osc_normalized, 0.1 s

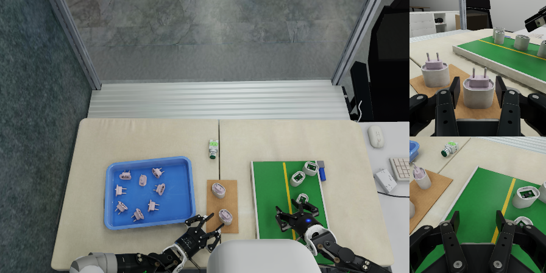R 377 -224 119, 74 30 -60, 39 -92 1, 60. L 341 15 76, 65 -74 -18, -74 -67 4, 49. Camera 4 50 1266, 50 0 -87, -2 -100 -1

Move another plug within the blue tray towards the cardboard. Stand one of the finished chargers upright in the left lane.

[-0.058, 0.169, -0.030, -0.033, 0.046, 0.094, -0.36, 0.011, 0.161, -0.003, 0.065, 0.115, 0.017, -0.12]
